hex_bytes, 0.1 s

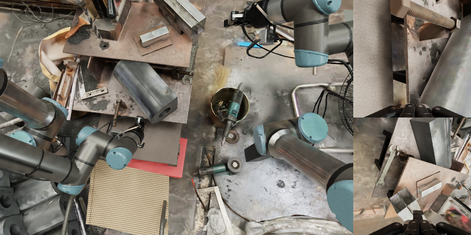R 167 623 537, -57 72 39, -82 -50 -28, 0. L -162 975 289, 13 76 64, 16 -65 74, 0. Camera 1035, -1 95 31, 100 1 0

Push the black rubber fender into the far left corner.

800800800800800800FFC7E2811819800800800FFF
